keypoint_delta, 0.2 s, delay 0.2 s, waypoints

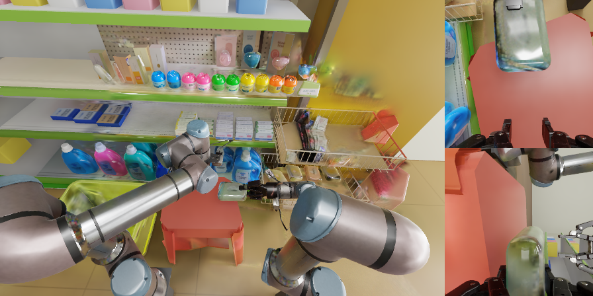R 112 811 498, -97 23 11, -22 -97 3, 45. L -72 746 511, 0 100 0, -18 0 -98, 40. Camera 1320, 2 72 69, 100 -2 0

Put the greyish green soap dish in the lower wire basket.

R519474496492461502510538500 L499499499501500506500500497
